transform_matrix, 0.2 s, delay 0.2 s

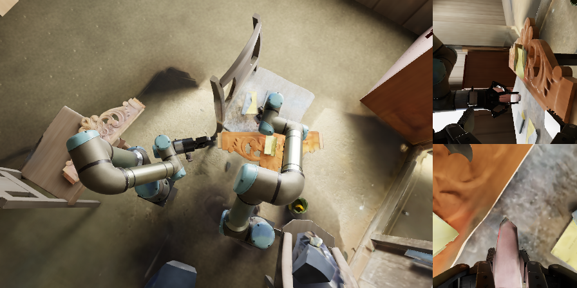R 585 -121 56, -1 0 -100, 57 82 0, 32. L 353 91 138, 57 -81 -14, -8 11 -99, 87. Camera 43 -49 1529, 21 9 -97, 38 -92 0
right matrix: -0.823 0.568 -0.011 0.585 0.568 0.823 0.003 -0.121 0.011 -0.004 -1.000 0.056; gripper: 0.032
left matrix: -0.819 -0.082 0.568 0.353 -0.574 0.111 -0.811 0.091 0.003 -0.990 -0.138 0.138; gripper: 0.087

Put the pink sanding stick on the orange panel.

right matrix: -0.676 0.737 -0.011 0.591 0.737 0.676 0.007 -0.344 0.012 -0.003 -1.000 0.040; gripper: 0.000
left matrix: -0.819 -0.081 0.568 0.353 -0.574 0.111 -0.811 0.091 0.003 -0.991 -0.137 0.138; gripper: 0.088
